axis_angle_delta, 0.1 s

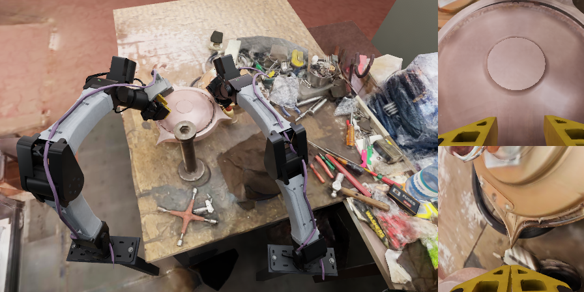R 546 -8 129, 55 33 -77, -43 -67 -60, 0. L 421 149 189, 35 -61 -71, -86 -51 1, 32. Camera -112 -40 874, 50 1 -87, 5 -100 2

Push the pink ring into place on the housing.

right position: 0.1 0.1 0.2; rotation: 0.84 -0.47 0.27 0.7
left position: 0.0 0.0 0.0; rotation: 0.20 -0.98 0.01 0.2; gripper: 3.2
